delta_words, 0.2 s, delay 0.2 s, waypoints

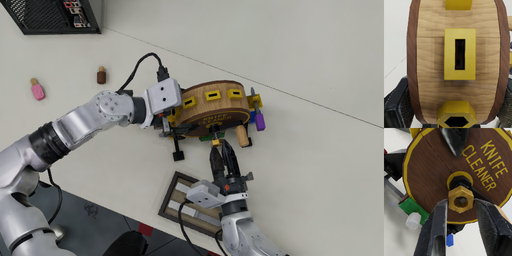R 55 815 219, -21 0 98, 59 -79 13, 24. L -2 787 287, 84 51 18, 20 1 -98, 62. Camera 942, 0 95 30, 100 0 0

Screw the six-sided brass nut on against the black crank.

R left 1 up 4 away 1 tipnear 12 tipleft 61 close 24 L right 0 cw 1 close 40
